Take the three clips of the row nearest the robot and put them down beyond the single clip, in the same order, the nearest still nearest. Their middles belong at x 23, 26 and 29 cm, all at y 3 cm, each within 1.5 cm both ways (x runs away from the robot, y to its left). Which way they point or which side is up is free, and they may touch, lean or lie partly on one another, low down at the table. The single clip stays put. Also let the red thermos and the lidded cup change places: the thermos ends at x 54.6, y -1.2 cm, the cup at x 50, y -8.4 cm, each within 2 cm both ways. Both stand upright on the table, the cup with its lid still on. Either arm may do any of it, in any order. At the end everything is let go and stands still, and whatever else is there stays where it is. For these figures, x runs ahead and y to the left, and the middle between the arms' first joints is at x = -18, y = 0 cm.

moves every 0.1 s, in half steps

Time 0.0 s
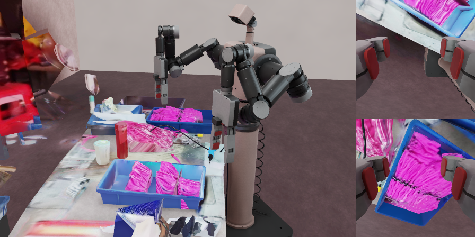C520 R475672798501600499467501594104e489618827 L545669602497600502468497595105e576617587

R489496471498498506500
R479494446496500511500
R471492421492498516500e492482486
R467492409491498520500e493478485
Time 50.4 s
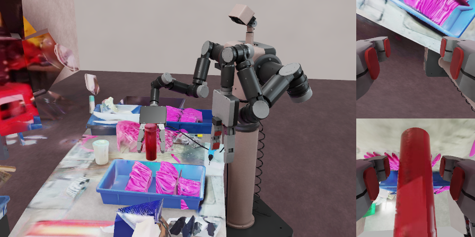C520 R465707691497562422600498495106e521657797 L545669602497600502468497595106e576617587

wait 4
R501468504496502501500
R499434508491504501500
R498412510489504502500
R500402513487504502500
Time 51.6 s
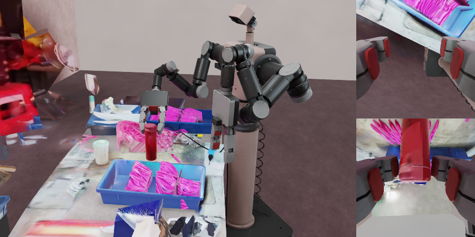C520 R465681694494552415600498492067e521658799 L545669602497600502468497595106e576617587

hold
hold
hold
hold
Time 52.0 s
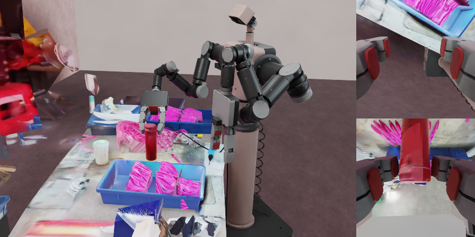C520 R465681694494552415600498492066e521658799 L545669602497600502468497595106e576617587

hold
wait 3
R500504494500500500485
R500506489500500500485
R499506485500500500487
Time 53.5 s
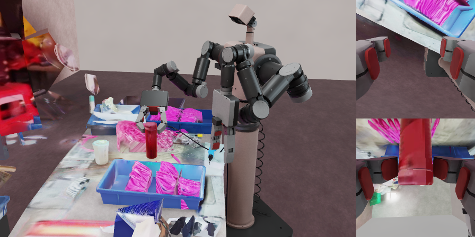C520 R465679691494553415600498491039e519656798 L545669602497600502468497595106e576617587

R498462499
R500478500
R501492498
hold
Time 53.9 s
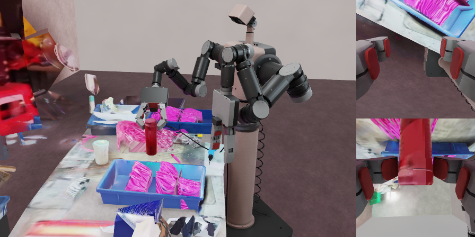C520 R465676690494553415600498491039e518654797 L545669602497600502468497595106e576617587

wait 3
R476500489500506500490
R454500479500512500490
R442496472500516500490
R436496466500518500490
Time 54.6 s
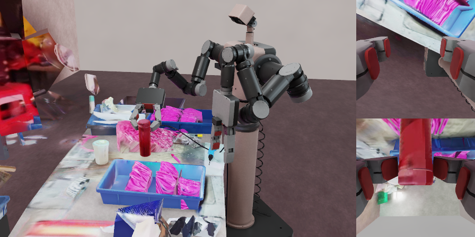C520 R455675686486553416598498482039e517652794 L545669602497600502468497595106e576617587

R433496463500520500490
R433496463500520500490e483480488
R435498462500518500490e477478492
R435500463499516502490
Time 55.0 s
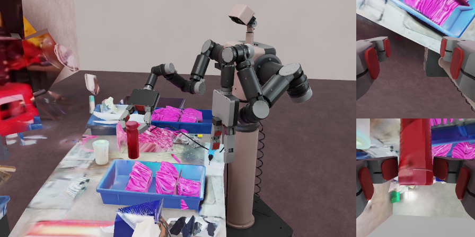C520 R441675678474553419595498468039e514647790 L545669602497600502468497595106e576617587

R438500460500514500490
R441500457500514500490
R441498457500514500490
R442502455500512500490e468446484
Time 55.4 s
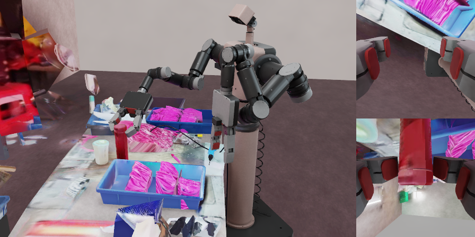C520 R428675668466552422591497458039e510639783 L545669602497600502468497595106e576617587

R445504459499512502490e469444486
R446512468501512503490
R471526479502506501490
R493532491
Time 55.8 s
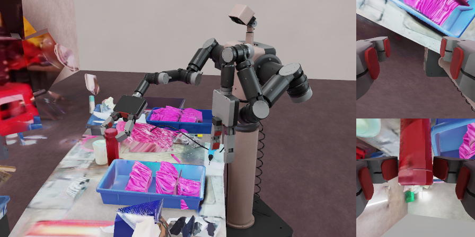C520 R419679663460552425588498452039e506629780 L545669602497600502468497595106e576617587

R498532499
R500524500
R500510500e492502510
Re490502511
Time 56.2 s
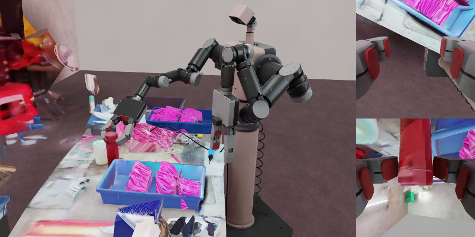C520 R419682662460552425588497452039e506629781 L545669602497600502468497595106e576617587

R499502504500500500540
R499500502500500500540
R499500502500500500540
R500500500500500500538
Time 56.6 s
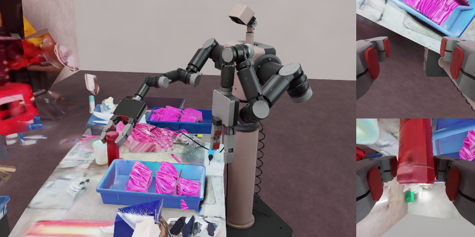C520 R419682663460552424588497452081e505629782 L545669602497600502468497595106e576617587

R500500500500500500536
R500500500500500500513
hold
hold
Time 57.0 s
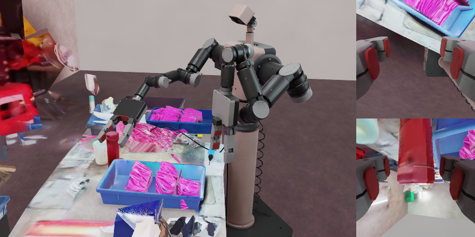C520 R419682663460552424588497452106e505630782 L545669602497600502468497595106e576617587

hold
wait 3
R511484523
R524470545
R524470568500502500500
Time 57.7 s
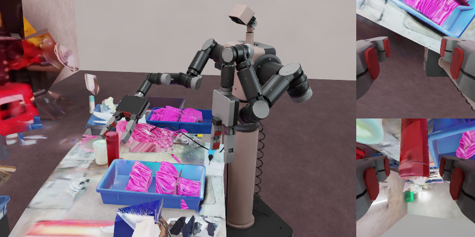C520 R423678669460552424588497452106e507638786 L545669602497600502468497595106e576617587

R521472582500504500500
R494506585501514498500
R472538581503520499500e521546535
R468556576505520498500e521538531
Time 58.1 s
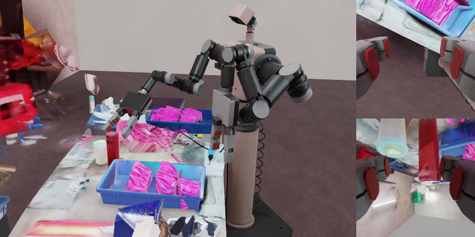C520 R420681686453554430582497443106e512649794 L545669602497600502468497595106e576617587

R465556572503520499500
R471544556503516499500
R480534542503510499500
R489516519
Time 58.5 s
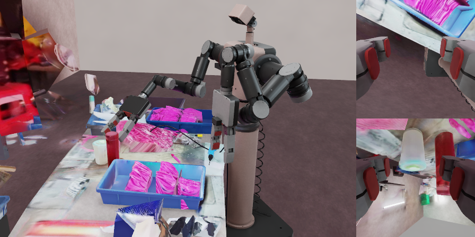C520 R415689696447555435576498435106e515653797 L545669602497600502468497595106e576617587

R499506504
hold
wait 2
R484516479500510500483
R468530461500518500483
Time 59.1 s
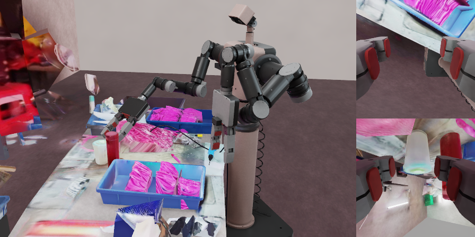C520 R412692695443555439572498431087e515652794 L545669602497600502468497595106e576617587

R468538452501512498500
R464538453
R465534462e465450479
R469530469e464446481
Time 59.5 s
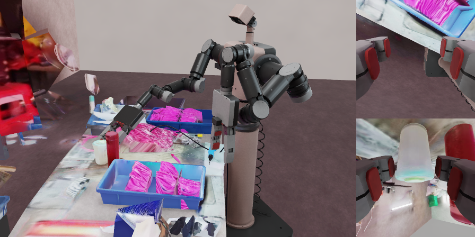C520 R405700685442555441570497428088e512643786 L545669602497600502468497595106e576617587

R482514485501500503487
R494502498502500501487
R500498500500500500505
hold
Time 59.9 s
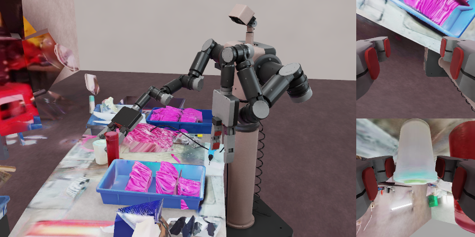C520 R403700684441555441570497428075e510640785 L545669602497600502468497595106e576617587

hold
hold
hold
hold
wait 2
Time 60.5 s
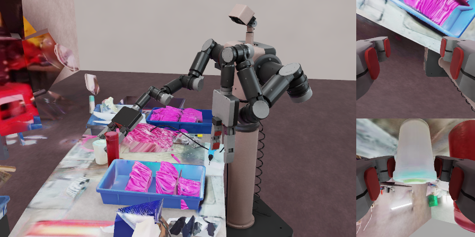C520 R403700684441555441570497428074e510640785 L545669602497600502468497595106e576617587

R497502497500500500485
R496504494500500500485
R496508494500500500484
R491506495500500500493
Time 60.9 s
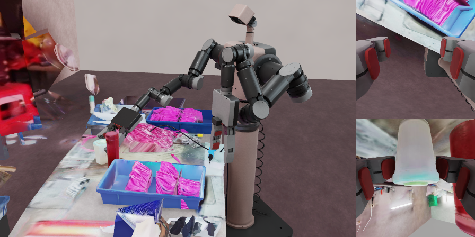C520 R402701683441555441570497428056e509638784 L545669602497600502468497595106e576617587

R495504496500500500460
R500502500500500500460
R500500500500500500460
hold
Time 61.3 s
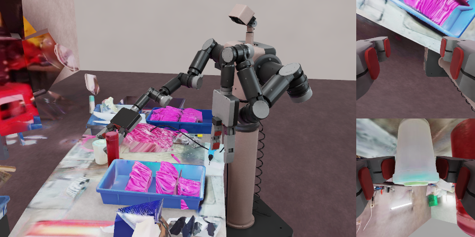C520 R401701683441555441570497428056e508636783 L545669602497600502468497595106e576617587

hold
hold
hold
R500484500
R500468500
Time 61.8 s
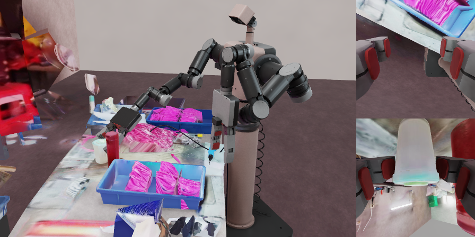C520 R402699683441555441570498428056e508636783 L545669602497600502468497595106e576617587

R501464496e489506517
R501470498e487502519
R499486502
R500496500
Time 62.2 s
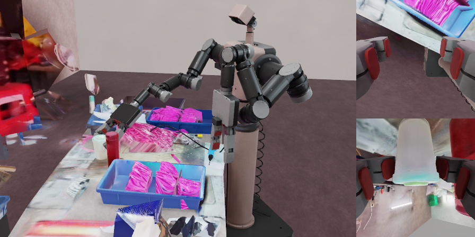C520 R402695683441555441570497428056e507637786 L545669602497600502468497595106e576617587

hold
hold
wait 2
R519498513500488500490
R539498527500478500490
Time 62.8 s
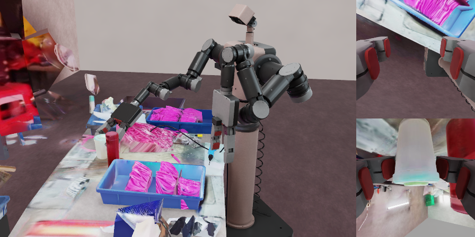C520 R405694684445555437574498433056e506640790 L545669602497600502468497595106e576617587

R553502530499472497490
R561502524500468500490
R562502512500468500490
R561508501500468500490
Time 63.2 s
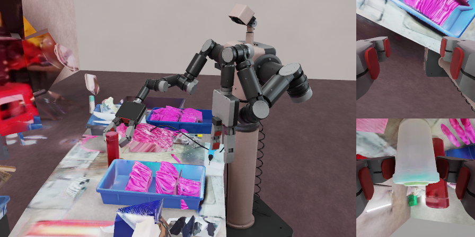C520 R418696688461555426588497452056e502644805 L545669602497600502468497595106e576617587

R534522500500482500490
R508534501
R502532501
R502524501
